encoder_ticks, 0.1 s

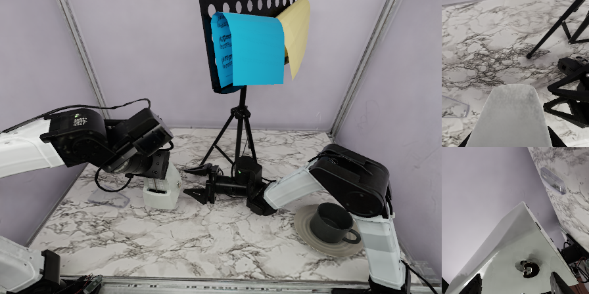R joints 54 123 62 59 -29 117, 266 95 145, 13 99 -2, -46 4 -89, 63. L joints -60 80 81 -63 -34 -43, 235 168 247, 68 -6 -73, -15 -99 -5, 58. Camera -161 -4 633, 77 0 -64, 2 -100 2
2665,3448,2755,2720,1714,3379,63,1363,2955,2964,1332,1660,1563,58

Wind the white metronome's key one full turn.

2666,3451,2756,2724,1711,3382,64,1363,2947,2965,1349,1664,1562,18
